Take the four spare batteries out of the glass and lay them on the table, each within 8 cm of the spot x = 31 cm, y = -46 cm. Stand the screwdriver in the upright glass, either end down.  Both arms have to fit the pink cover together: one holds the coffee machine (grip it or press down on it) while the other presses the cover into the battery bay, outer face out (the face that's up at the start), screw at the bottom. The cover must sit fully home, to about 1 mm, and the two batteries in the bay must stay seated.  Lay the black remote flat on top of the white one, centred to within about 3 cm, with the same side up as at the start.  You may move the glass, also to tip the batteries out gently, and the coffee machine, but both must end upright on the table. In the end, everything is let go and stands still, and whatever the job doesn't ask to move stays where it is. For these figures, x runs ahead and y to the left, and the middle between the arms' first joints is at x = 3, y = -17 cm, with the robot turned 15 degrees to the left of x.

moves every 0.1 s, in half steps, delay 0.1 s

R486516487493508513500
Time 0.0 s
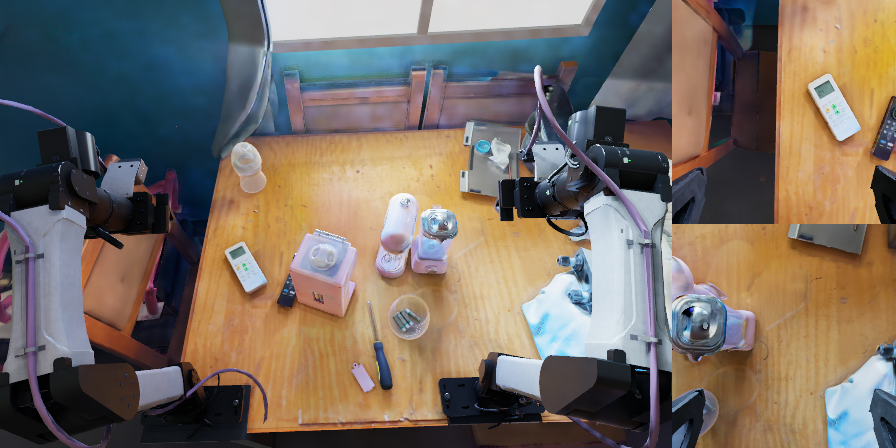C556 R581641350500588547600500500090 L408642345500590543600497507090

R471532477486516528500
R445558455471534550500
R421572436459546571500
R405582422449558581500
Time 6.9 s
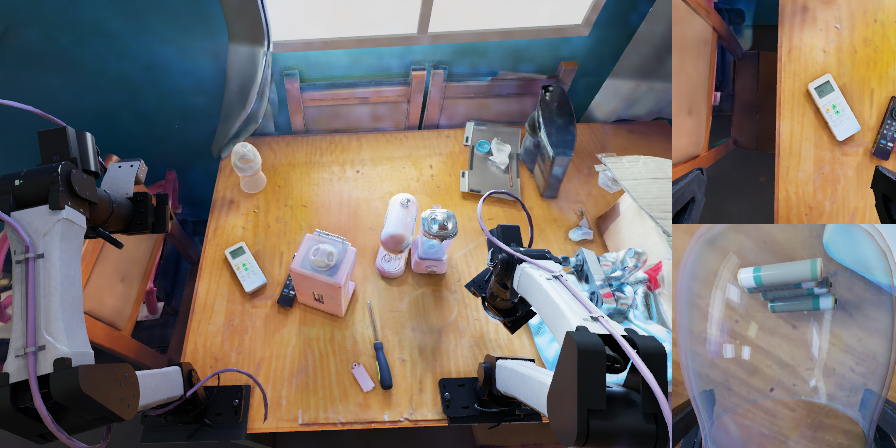C556 R583704324523597510556495418079 L408642345500590543600497507090

R527496537559514429490
R525488534557518441490
R524484530553518448490
R523480529549516457490
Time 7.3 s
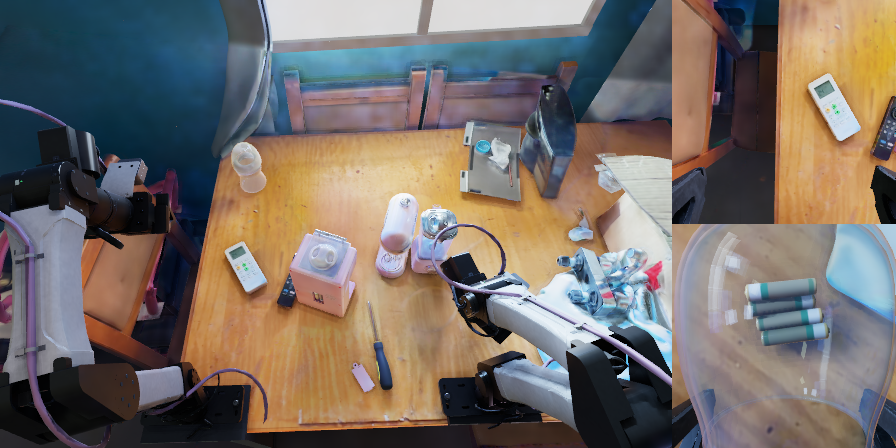C556 R583708325551581528559491419079 L408642345500590543600497507090

R522476527545514462490
R519476526543512467490
R518476524540510469490
R515476524538508470490
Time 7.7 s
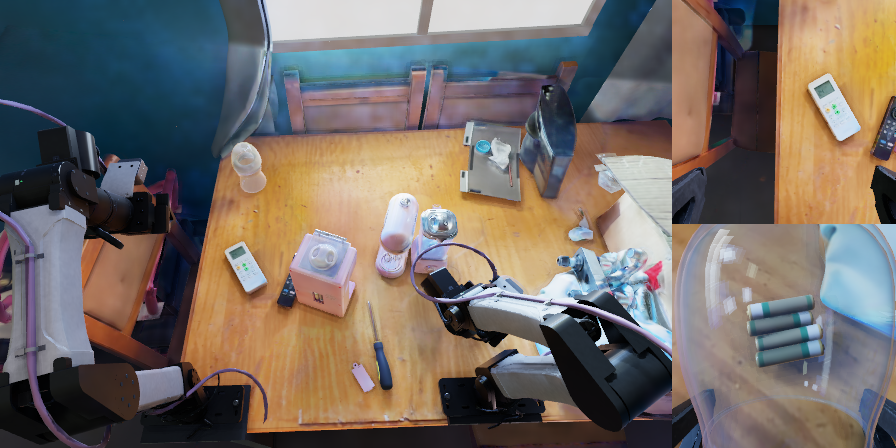C556 R585709326564567537555492417079 L408642345500590543600497507090

R513478520536506474490
R512478518532504475490
R511478517531504478490
R510478518530504479490
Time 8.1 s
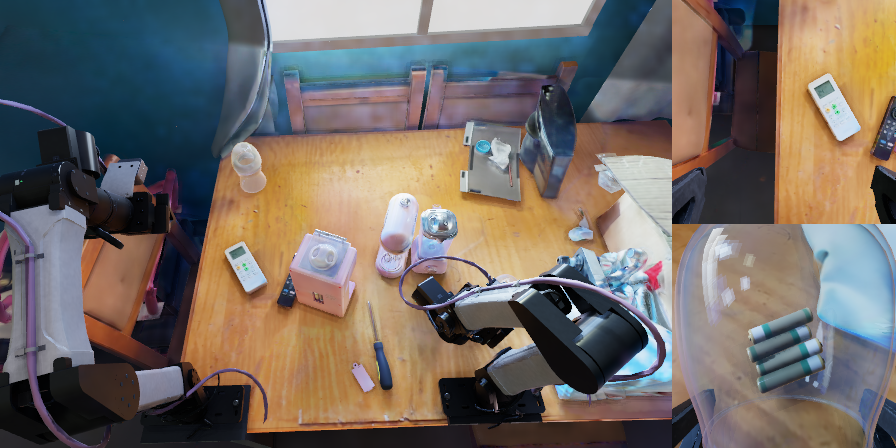C556 R586708327571557541554494416079 L408642345500590543600497507090

R510478518527502478490
R508478518527502478490
R507480517527500478490
R505480518525500479490
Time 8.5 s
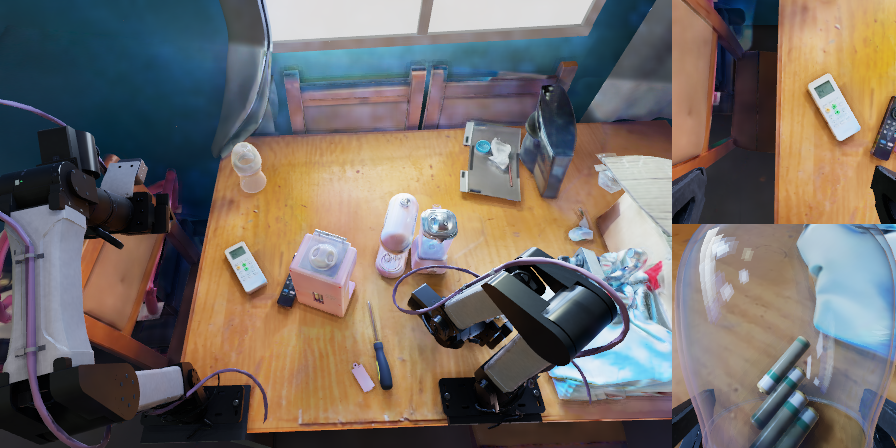C556 R587709327576548544552495415079 L408642345500590543600497507090

R503480519525500479490
R502480520522500486490
R497478520520498491490
R496478518518498495490
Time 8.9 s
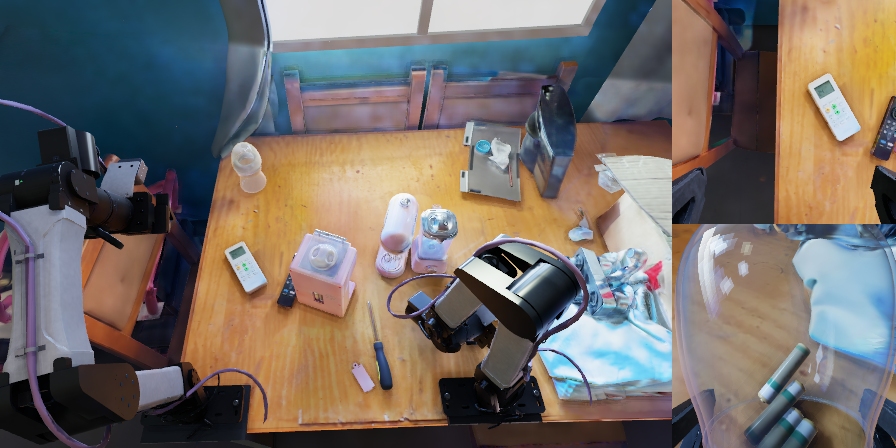C556 R589709327580538546551494415079 L408642345500590543600497507090

R496478518515498494490
R496478518515498494490
R496478518512498493490
R497478515511496492490
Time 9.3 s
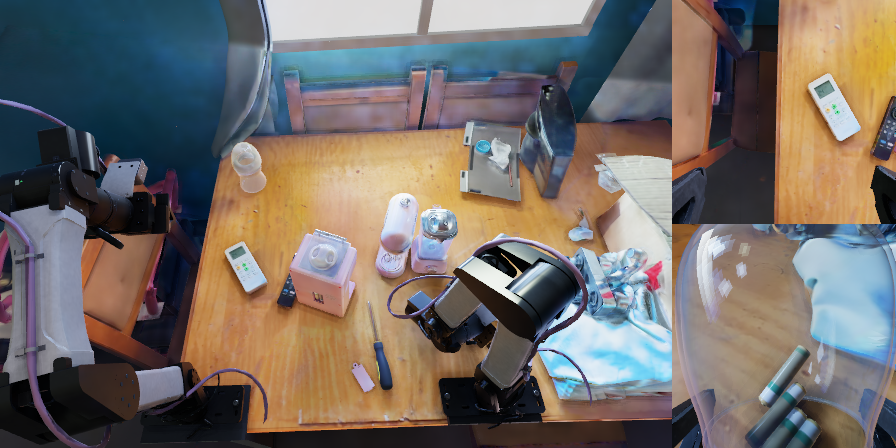C556 R588709328580538546551497414079 L408642345500590543600497507090

R499480514510496492490
R502482508507496492490
R501488506503498494490
R501492502
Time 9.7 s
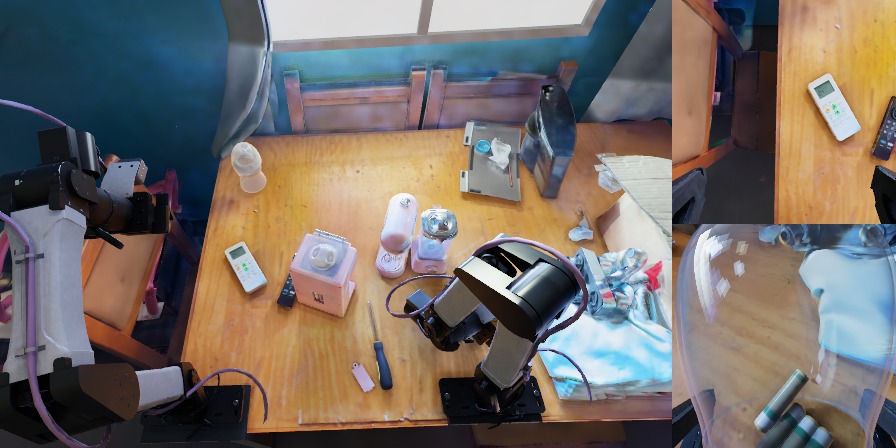C556 R588707329580534548552499414079 L408642345500590543600497507090

hold
hold
hold
hold
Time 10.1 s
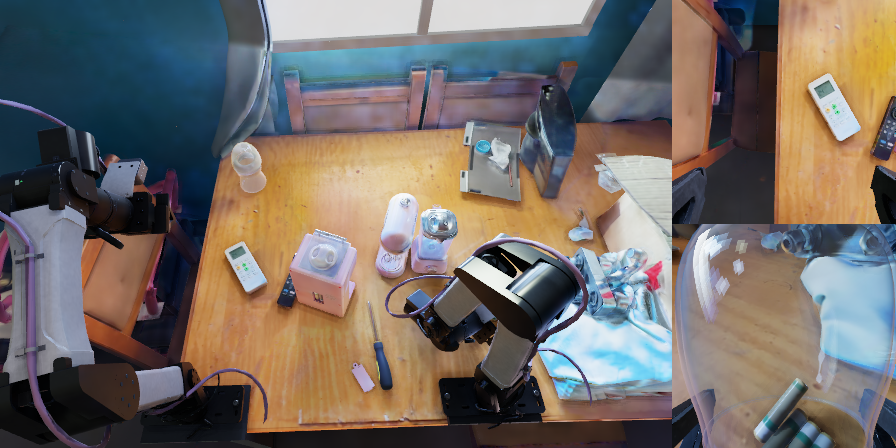C556 R588706330581533549552500415079 L408642345500590543600497507090

hold
hold
hold
hold
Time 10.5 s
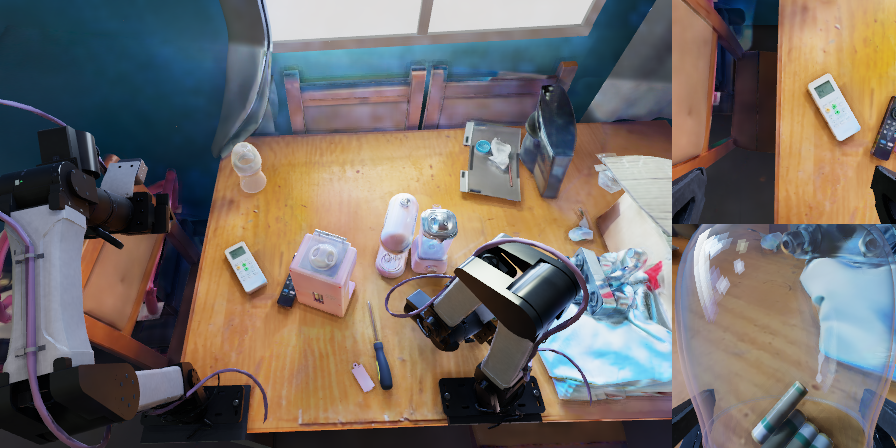C556 R588706330581533549552499415079 L408642345500590543600497507090

hold
hold
hold
R496486497493500516490
R494472497484500529490
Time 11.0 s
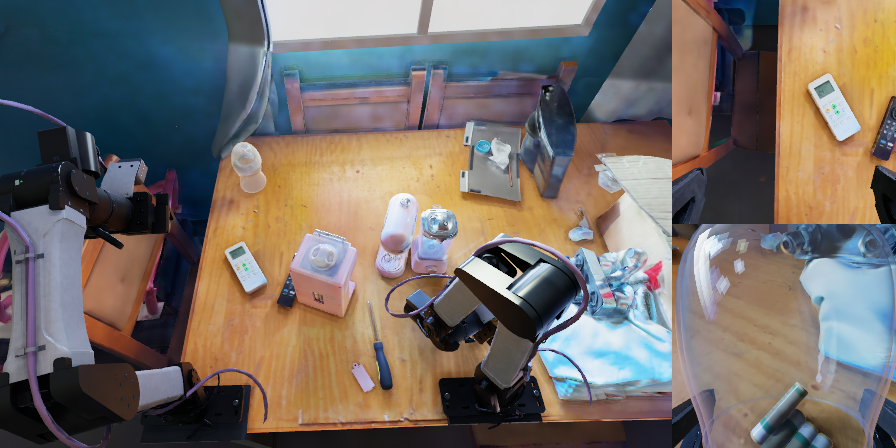C556 R588705330581533549552499415079 L408642345500590543600497507090

R485460494474502544490
R485466485457500546490
R464476481441502562490
R444478481431502579490
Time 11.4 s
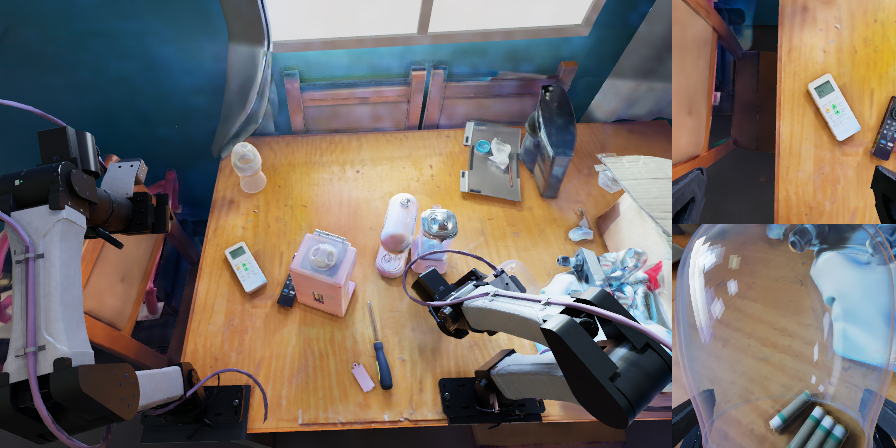C556 R585696332571552547549512413079 L408642345500590543600497507090

R427482474429504596490
R413488466429502607490
R404500459429498616490
R392502461436494624490
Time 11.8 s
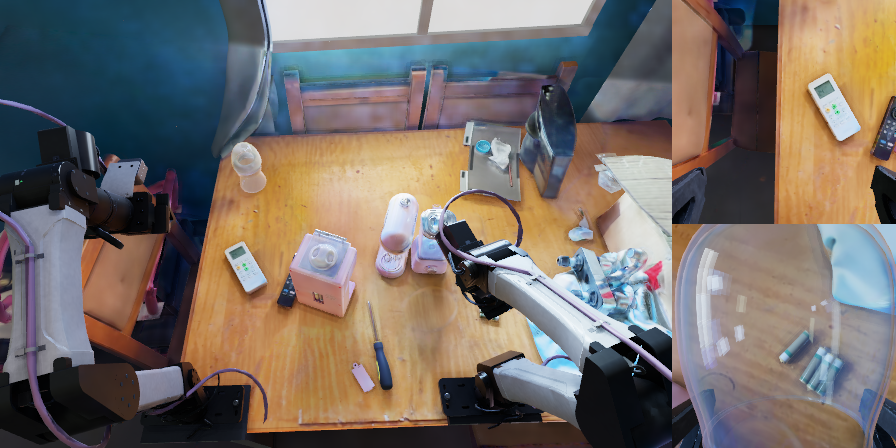C556 R579690332543587524536508407079 L408642345500590543600497507090

R381504470440492628490
R372498479448490634490
R372492488457492638490
R376484495466498642490
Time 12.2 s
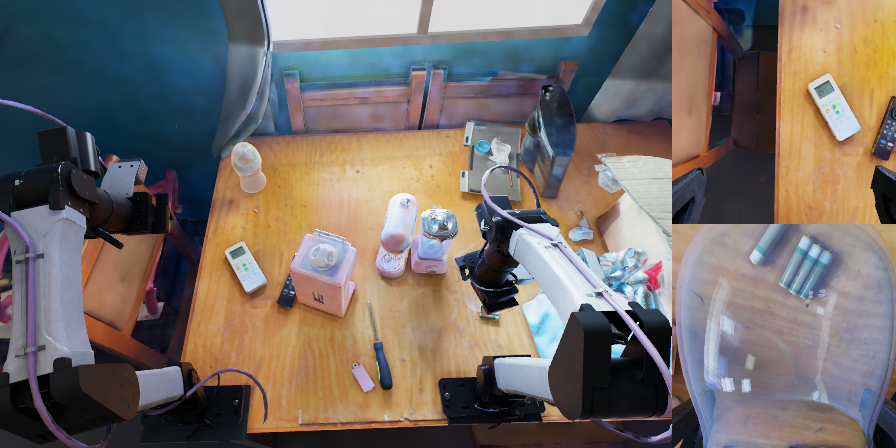C556 R570692327498600495529496404079 L408642345500590543600497507090

R385476499476506639490
R391466505481514636490
R408466512491518617490
R423470513495520599490
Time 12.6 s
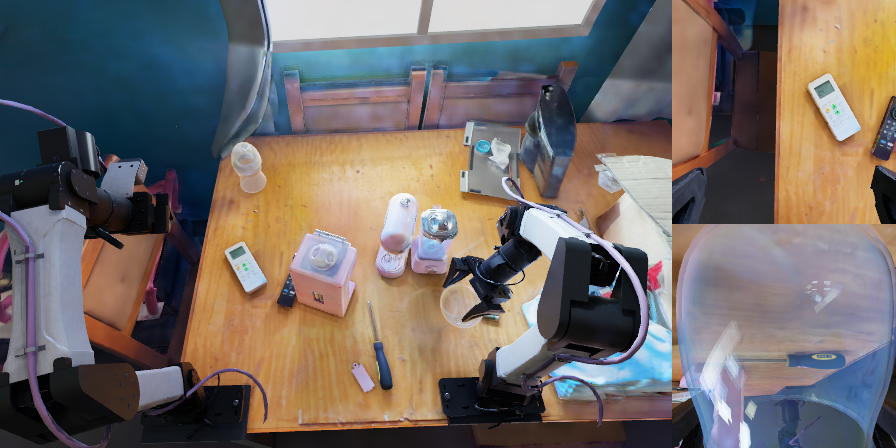C556 R557694324440576474529491405079 L408642345500590543600497507090

R442484511500520571490
R456498511501518552490
R467494514502516538490
R474490519505516529490
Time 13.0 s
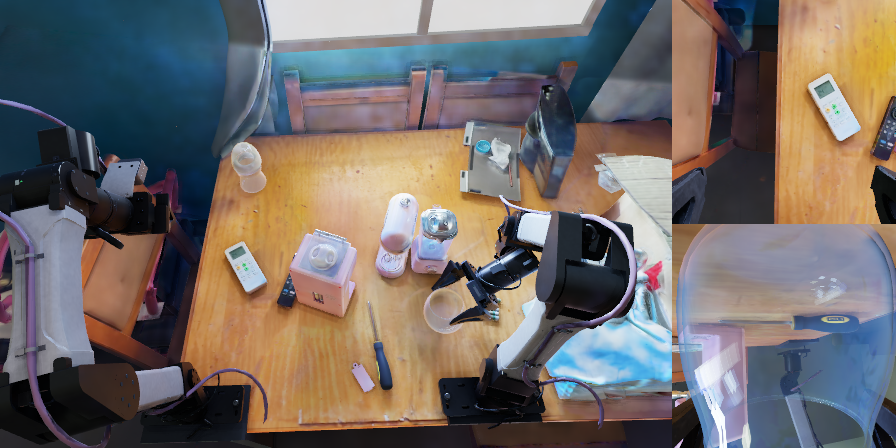C556 R551696322422556473528493404078 L408642345500590543600497507090

R478484521507516526490
R478482519506516524490
R480482518504516523490
R481482515503516521490
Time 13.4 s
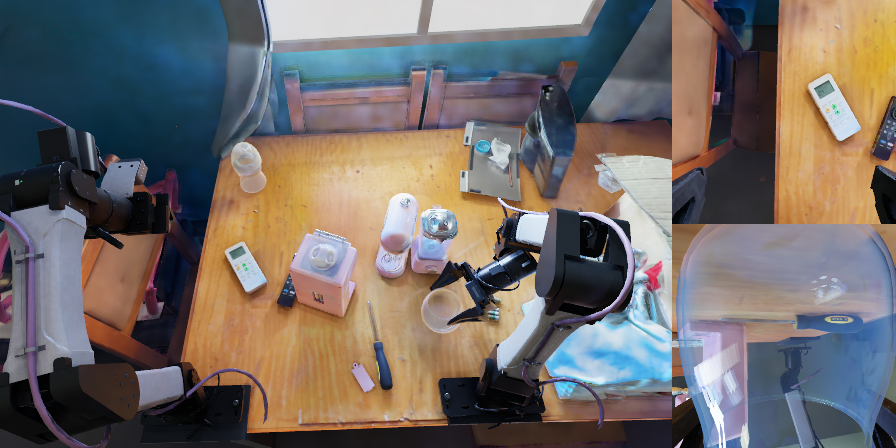C556 R550696323420554474528496404078 L408642345500590543600497507090

R481484515502516520490
R483486514501512518490
R487488514501510513490
R491490512501508511490
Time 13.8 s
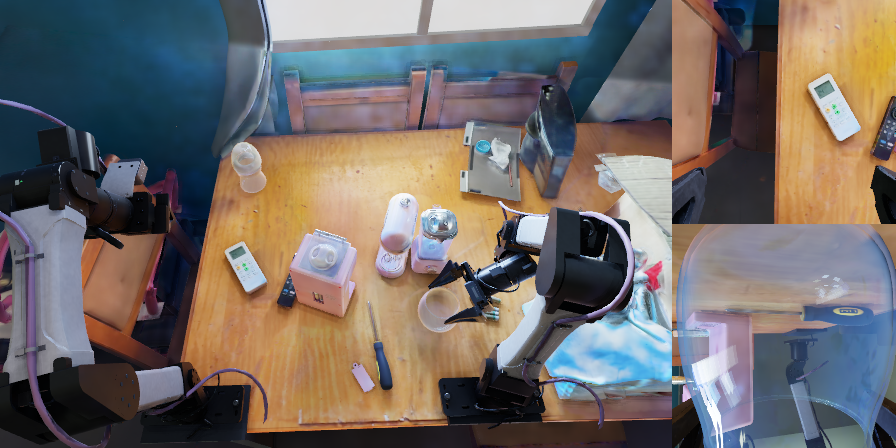C556 R548695323416550477525497403078 L408642345500590543600497507090

R494490510501506506490
R498494505
R499496503
hold
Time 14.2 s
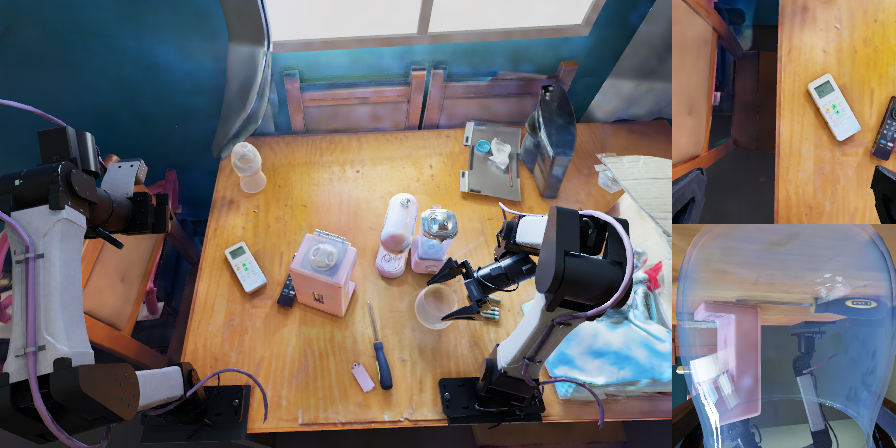C556 R547694325414547480522499402078 L408642345500590543600497507090

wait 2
R502506499
R502512499
R502518499
R502524499
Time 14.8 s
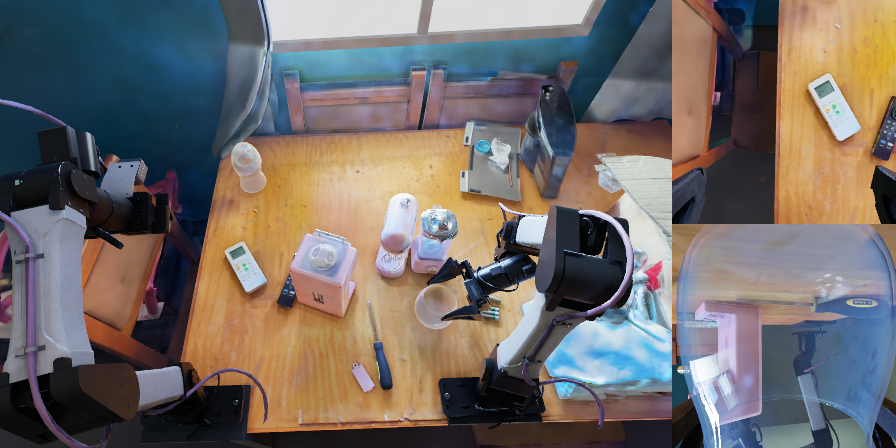C556 R547694325413546480522498402078 L408642345500590543600497507090

R502522499
R502518499
R501512497504500498514
R501510497503498496512
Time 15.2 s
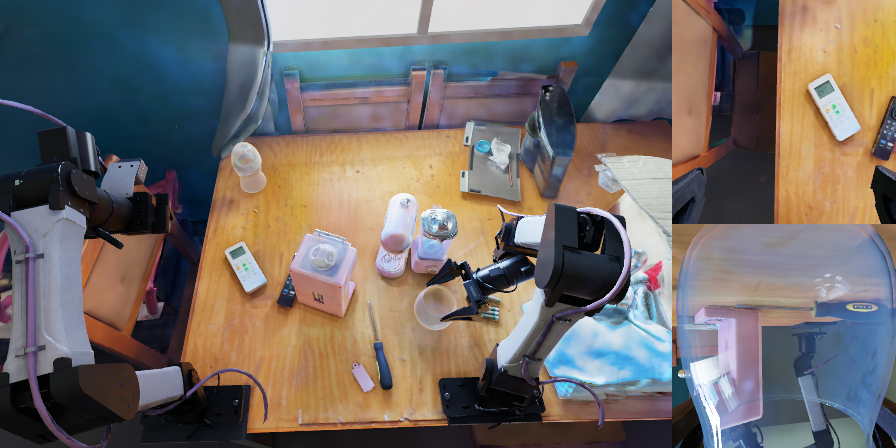C556 R547696325413546480522498402079 L408642345500590543600497507090

R501510497501498497509
R503510496
R503510496
R504510498
